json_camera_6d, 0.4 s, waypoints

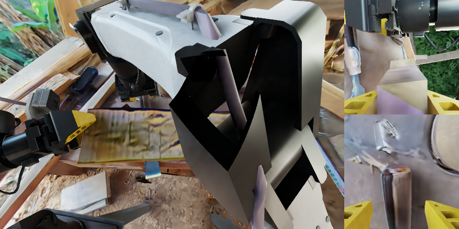R -93 -58 440, 4 32 95, 98 -17 2, 52. L -173 17 300, 85 -38 35, 22 -34 -91, 40. Camera 404, -6 -49 -87
{"right": {"position": [-0.093, -0.058, 0.440], "rotation": [-0.170, -0.931, 0.322, 0.985, -0.174, 0.018], "gripper": 0.052}, "left": {"position": [-0.173, 0.017, 0.300], "rotation": [-0.471, -0.857, 0.209, 0.223, -0.345, -0.912], "gripper": 0.040}}

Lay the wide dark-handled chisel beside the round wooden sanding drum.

{"right": {"position": [-0.091, -0.036, 0.469], "rotation": [-0.190, -0.928, 0.321, 0.981, -0.192, 0.029], "gripper": 0.052}, "left": {"position": [-0.173, 0.017, 0.300], "rotation": [-0.471, -0.857, 0.209, 0.224, -0.345, -0.912], "gripper": 0.000}}
